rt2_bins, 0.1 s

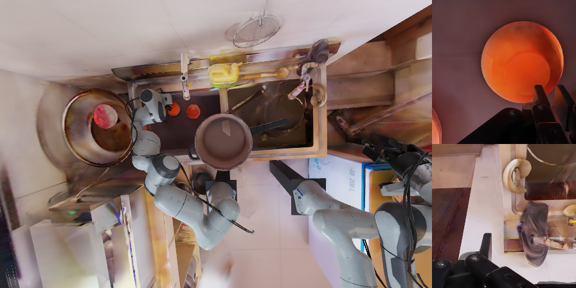R 351 -324 671, 47 1 -88, 1 100 2, 88. L 583 647 112, -5 6 -100, 61 79 2, 14. Camera 436 202 1314, -12 8 -99, -5 -100 -8

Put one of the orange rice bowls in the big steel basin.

0 128 128 128 128 128 128 0 127 127 125 127 127 128 95
